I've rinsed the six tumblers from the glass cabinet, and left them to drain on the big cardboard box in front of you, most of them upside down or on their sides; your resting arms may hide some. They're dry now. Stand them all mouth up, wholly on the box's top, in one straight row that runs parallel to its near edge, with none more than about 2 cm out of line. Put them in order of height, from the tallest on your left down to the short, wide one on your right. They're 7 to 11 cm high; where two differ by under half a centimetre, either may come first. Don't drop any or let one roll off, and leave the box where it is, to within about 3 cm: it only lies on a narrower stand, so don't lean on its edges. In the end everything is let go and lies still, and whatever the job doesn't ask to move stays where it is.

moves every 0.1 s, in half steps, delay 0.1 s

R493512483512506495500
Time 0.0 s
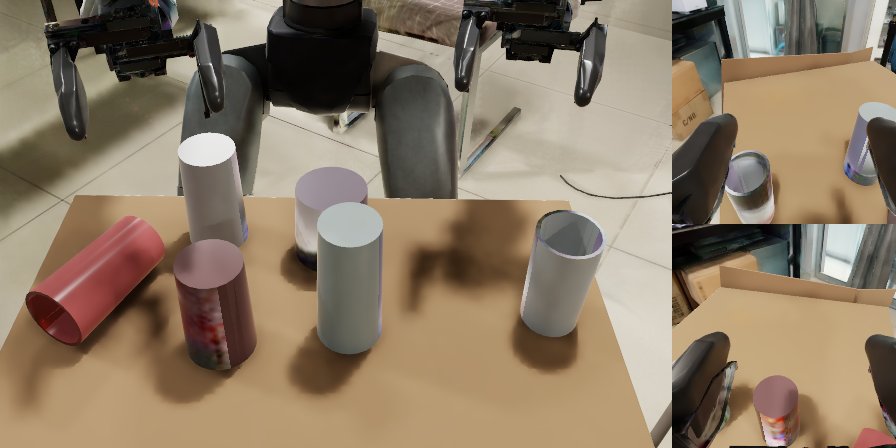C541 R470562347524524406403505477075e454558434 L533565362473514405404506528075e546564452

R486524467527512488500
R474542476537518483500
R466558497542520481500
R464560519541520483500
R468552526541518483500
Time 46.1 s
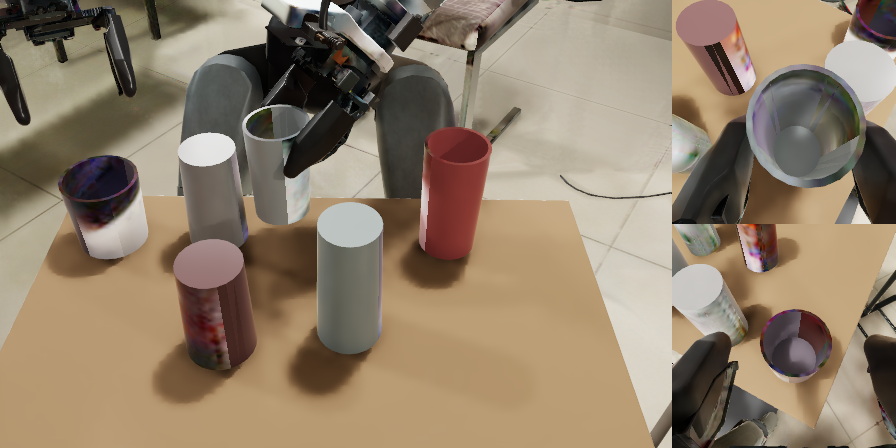C541 R447580379532564430409501459074e427542455 L487588372435565460449501586051e548550421

L491528507
L489522507
L491520507
L491522509
L491522509
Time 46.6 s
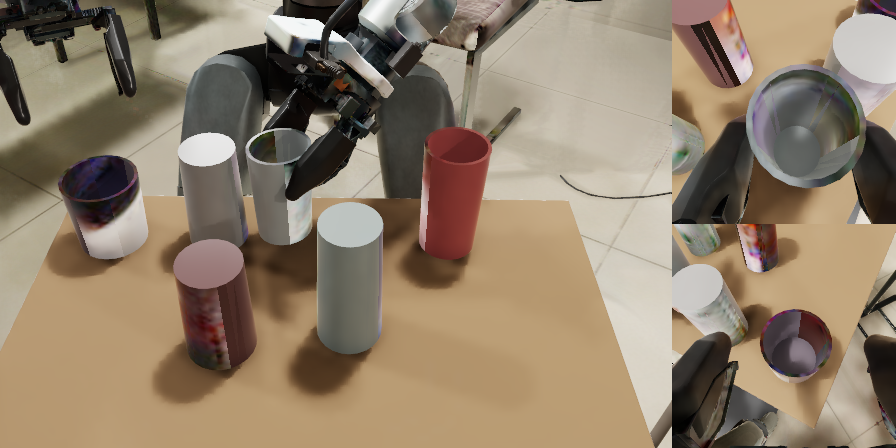C541 R447580379532564430409501459074e427542455 L487592372435565460449502586051e547551421

L491522509
L491520509
L491514509
L491508509
L489506511
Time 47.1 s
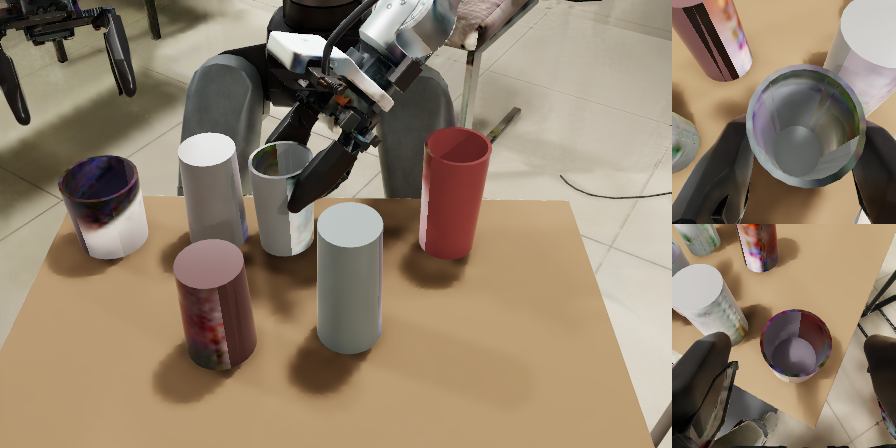C541 R447580379532564430409501459074e427542455 L487594371435565460449502586051e546552422

L489506511
L489506511
L491504509
L493504508
L496502504
hold
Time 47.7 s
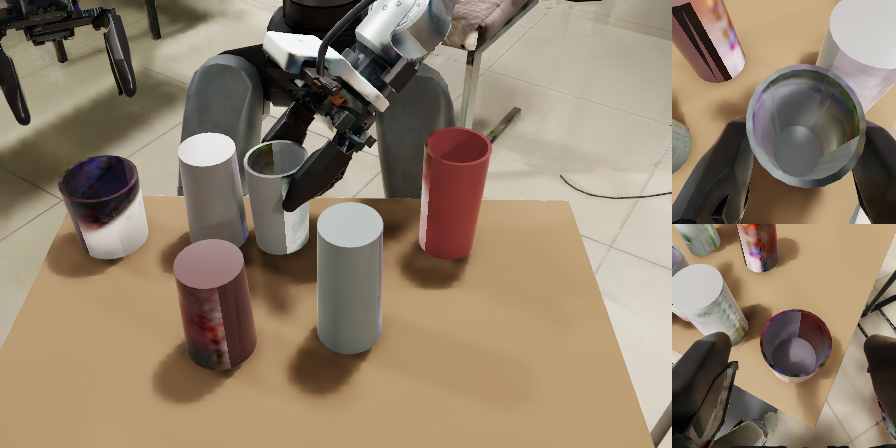C541 R447580379532564430409501459074e427542455 L486595373434565461450501587051e546552422

hold
hold
L500500500500500500514
L500500500500500500510
L500500500500500500508
hold
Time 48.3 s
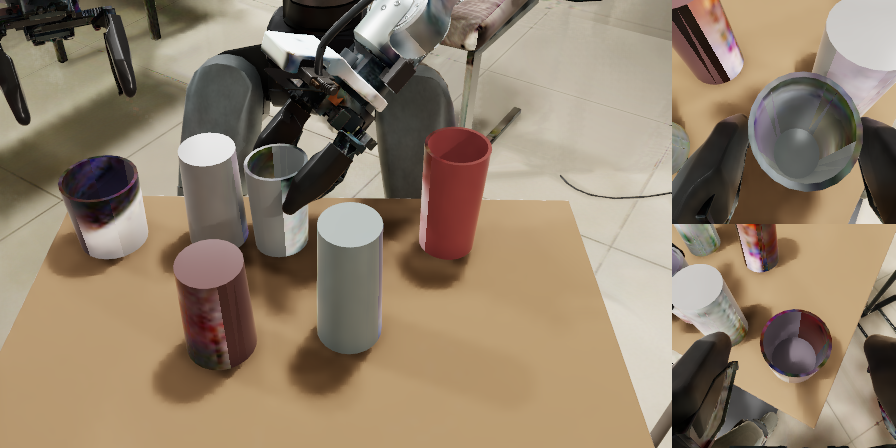C541 R447580379532564430409501459074e427542455 L486595373434564461450501587060e546552422

hold
hold
R516502499504490504500 L512476507
R530502498506480506500 L519450511
R544504499508472507500 L517438511507496515500
R546508501510470507500 L511444511512494527500
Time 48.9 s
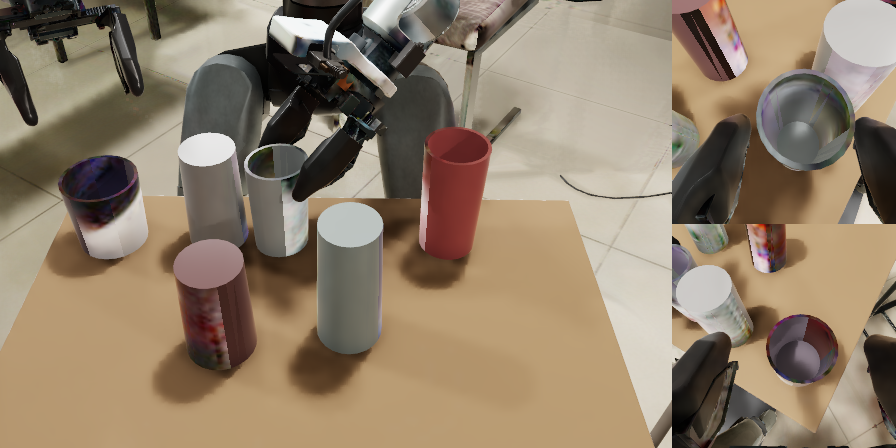C541 R452579378538566435414500450074e426541451 L489588374433564462450499586060e550552424

R544508501510470507500 L510450507515490537500
R542510503509470509500 L512454507517490539500
R540512503511472509500 L512450505515488541500
R540512503511472509500 L516450503515488541500
R534514505511474509500 L518456501513490537500
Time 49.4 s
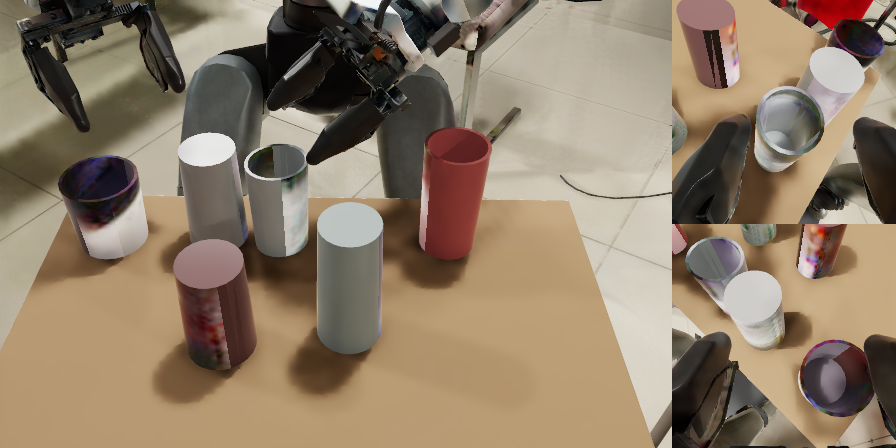C541 R462580377547572449427499431074e426540444 L492580376421549463446474580060e555552428

R528514504509478509500 L520464500512490533500
R522512504508482507500 L518472499510492527500
R512508501504490504500 L512480499507494519500
R510506501504492504500 L512484499505496516500
R510504499504490504500 L514492499505496516500
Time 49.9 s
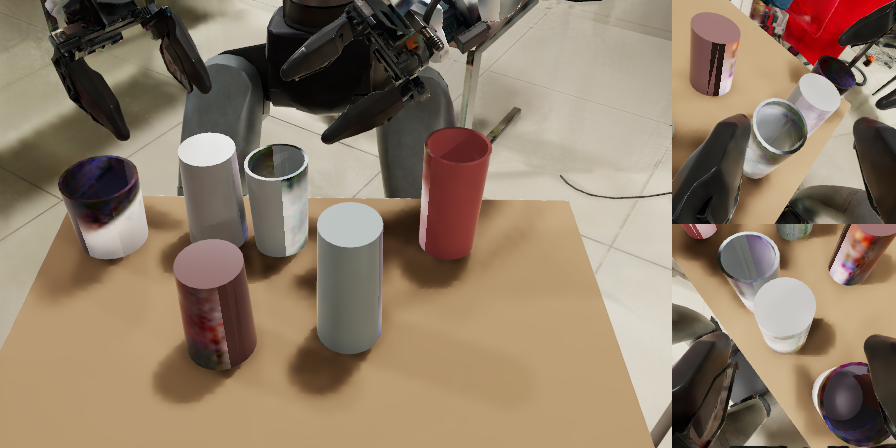C541 R466581378550575457435500424074e426539438 L494576377416539462448462576060e557553431

R514504497504488504500 L520494500507494517500
R512506497504488506500 L520496498507494517500
R512504497504490504500 L520494498507494517500
R508504499502494504500 L514496497505496510500
R502504500 L510496497502496506500
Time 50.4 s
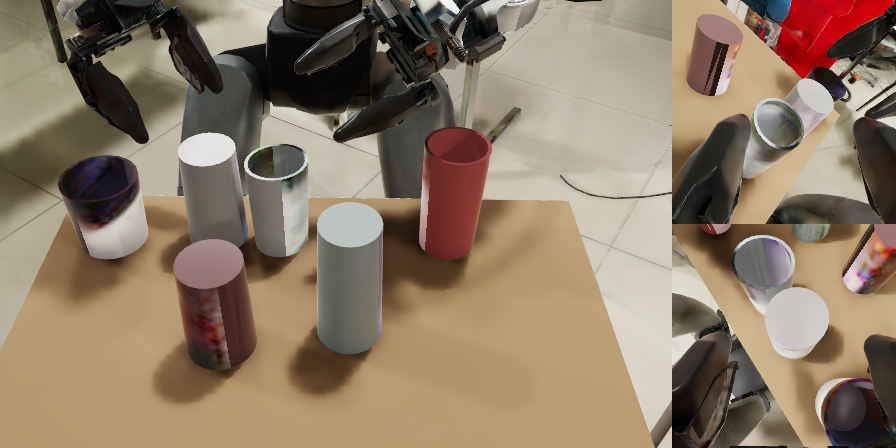C541 R469581378552577463441500419074e427538435 L497576377413532461450453573060e558554433

L506496498
L504496498
L504498498
L504498498
hold
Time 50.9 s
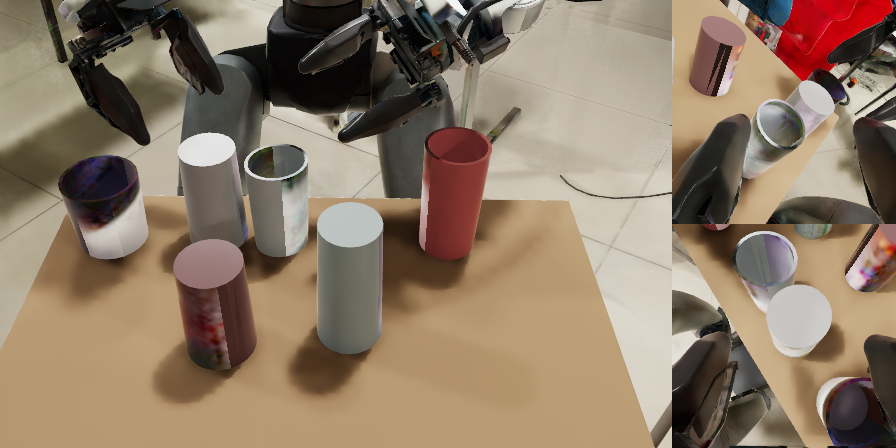C541 R469582378551577463441500419074e427539435 L498576376414531460450453573060e558554434

hold
hold
hold
R511516491
R517532485
R513532489
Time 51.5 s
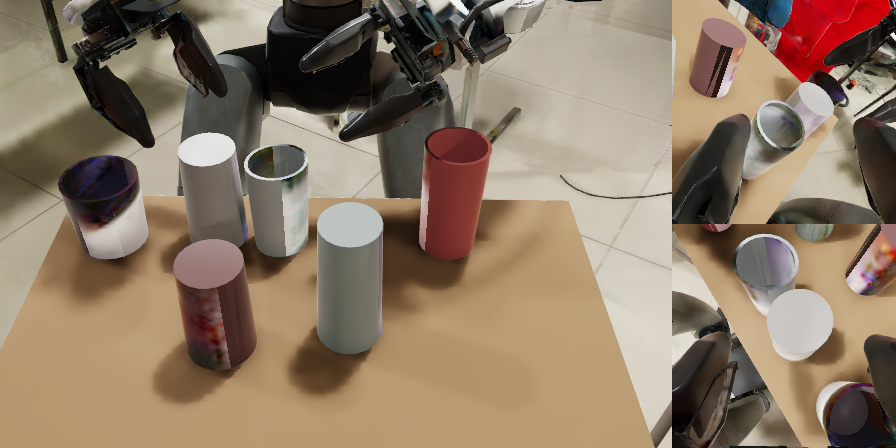C541 R472584376552577463442500419074e428540434 L498576376413531460450453572060e558554434

R507532490
R509528491500500500500
R511528489
R507524490
R502516494
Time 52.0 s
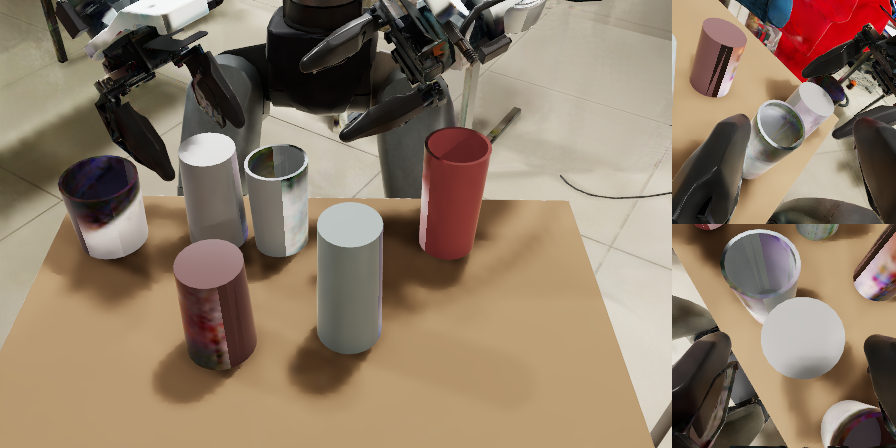C541 R474590375552577463442500419074e432543432 L498576376413531460450453572060e558554434

R502514496
R504514496
R506514494
R507514492
R504514494
